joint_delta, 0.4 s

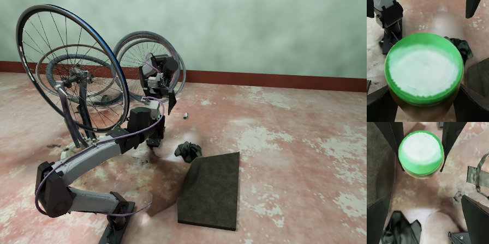R joints 128 76 104 -75 33 30, -109 -44 369, 7 79 -61, 100 -9 1, 86. L joints -122 52 53 -17 -24 -7, -110 10 307, -12 -96 -25, -99 12 0, 58. Camera -335 727 817, 12 -83 -54, -99 -15 0

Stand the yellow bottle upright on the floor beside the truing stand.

R363373428406440643497 L443295364353293384459
